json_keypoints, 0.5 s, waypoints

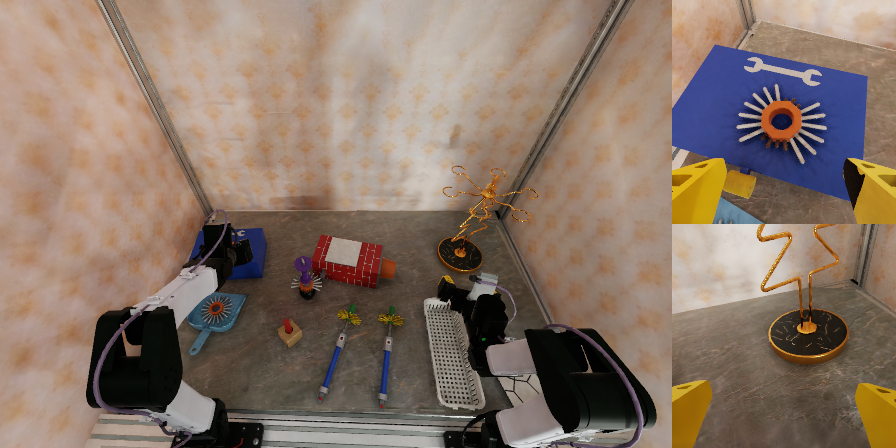R 368 -317 109, 96 -12 -25, -16 -98 -13, 93. L 436 369 150, 73 28 -63, 36 -93 -1, 76. Camera -86 24 823, 69 3 -72, 4 -100 -1
{"right": {"points": [252.7, -301.8, 138.4, 377.1, -261.3, 116.4, 359.2, -371.8, 101.5]}, "left": {"points": [348.5, 335.5, 225.9, 452.6, 324.4, 150.2, 418.6, 413.8, 150.7]}}

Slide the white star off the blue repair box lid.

{"left": {"points": [419.9, 365.7, 246.6, 482.4, 342.9, 137.7, 453.0, 424.4, 138.3]}}
